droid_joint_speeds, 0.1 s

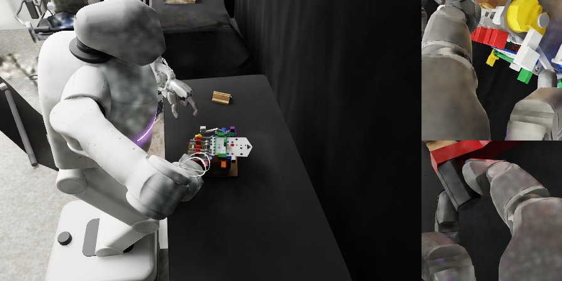R joints 112 -48 -64 115 92 -26 -16, 255 -88 86, 38 82 -43, 86 -14 49, 14, tips -42 -84 194, -41 -105 195, -24 -78 97, -5 -82 91, 16 -87 80. L joints 38 -78 3 110 -95 -40 13, 269 208 131, 9 -63 -77, 98 -6 17, 67, tips -54 57 200, -52 136 200, -25 77 99, -5 79 94, 14 83 85. Camera 259 -829 1058, 8 68 -73, 99 -12 0

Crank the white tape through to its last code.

[-0.18, 0.08, 0.03, -0.15, -0.03, 0.10, -0.02, 1.00, 0.000, 0.000, 0.000, 0.000, 0.000, 0.000, 0.000, 0.000, 0.000, 0.000, 0.000, 0.000, 0.000, 0.000, 0.000, 0.00, 0.00, 0.00, 0.00, 0.00, 0.00, 0.00, 0.26, 0.000, 0.000, 0.000, 0.000, 0.000, 0.000, 0.000, 0.000, 0.000, 0.000, 0.000, 0.000, 0.000, 0.000, 0.000]
